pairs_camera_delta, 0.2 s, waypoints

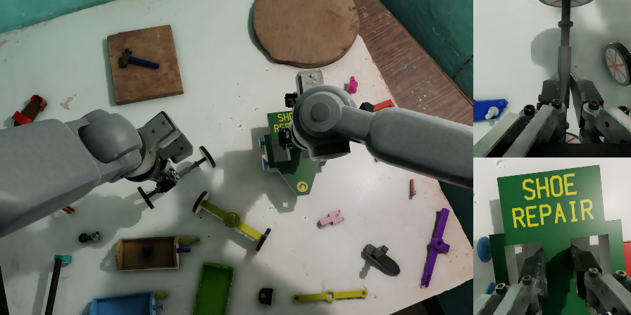R 122 -30 929, -3 10 99, 99 -12 4, 26. L -124 40 899, 21 18 96, 58 77 -27, 12. Camera 922, 0 -33 -94

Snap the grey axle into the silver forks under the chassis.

R: position x=+23 y=-7 z=-16 rotation rx=+1.4 ry=+0.0 rz=+1.2 grip=-26 | L: position x=+25 y=-9 z=+3 rotation rx=+0.1 ry=+0.4 rz=+0.9 grip=-12
